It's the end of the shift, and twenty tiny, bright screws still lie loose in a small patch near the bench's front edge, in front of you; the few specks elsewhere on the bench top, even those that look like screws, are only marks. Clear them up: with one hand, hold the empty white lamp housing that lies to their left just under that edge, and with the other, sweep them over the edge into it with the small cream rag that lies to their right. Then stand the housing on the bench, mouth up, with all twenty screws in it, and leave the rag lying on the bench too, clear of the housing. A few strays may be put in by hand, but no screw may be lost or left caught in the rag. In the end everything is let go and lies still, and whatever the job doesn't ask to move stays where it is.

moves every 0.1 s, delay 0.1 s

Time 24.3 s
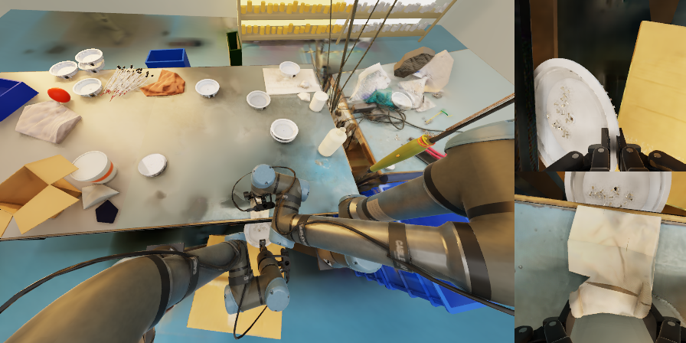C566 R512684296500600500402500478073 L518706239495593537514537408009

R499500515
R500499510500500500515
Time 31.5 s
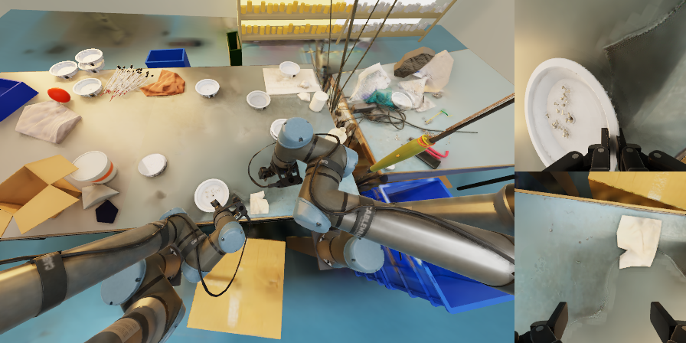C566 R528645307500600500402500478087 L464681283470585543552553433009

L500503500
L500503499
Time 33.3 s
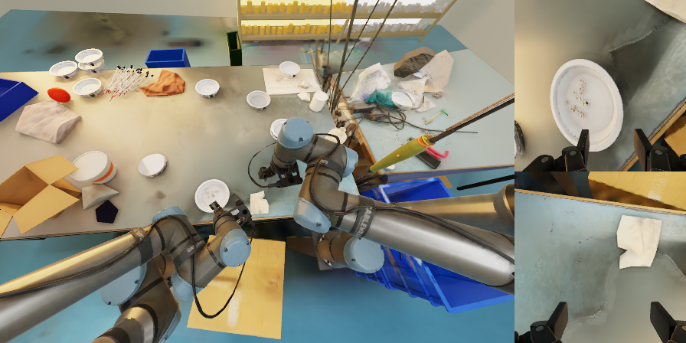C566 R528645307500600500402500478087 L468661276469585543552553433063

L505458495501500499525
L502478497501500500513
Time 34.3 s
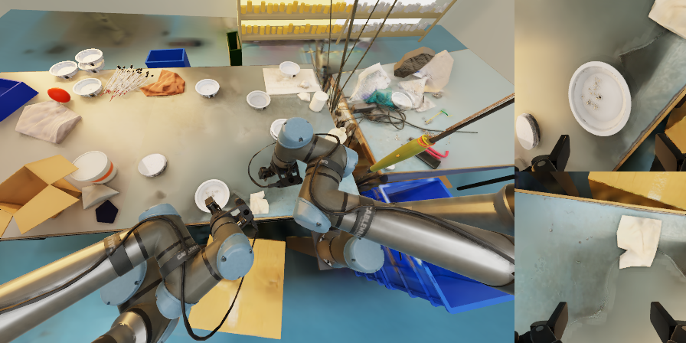C566 R528645307500600500402500478087 L469650275469584544552554434088

hold
hold
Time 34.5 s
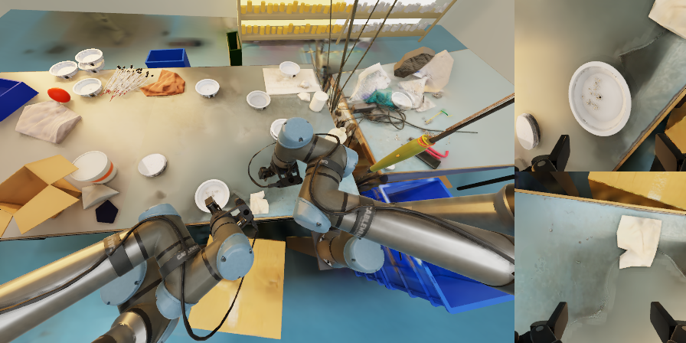C566 R528645307500600500402500478087 L469650275469584544552554434088

hold
hold
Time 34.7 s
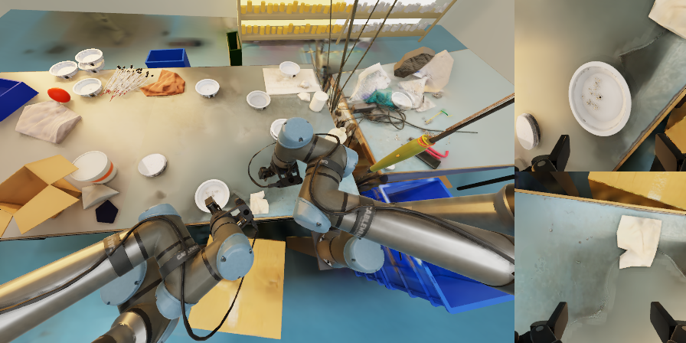C566 R528645307500600500402500478087 L469650275469584544552554434088

hold
hold
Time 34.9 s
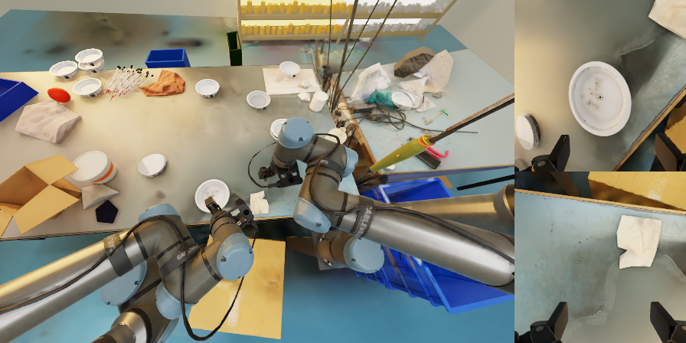C566 R528645307500600500402500478087 L469650275469584544552554434088

done
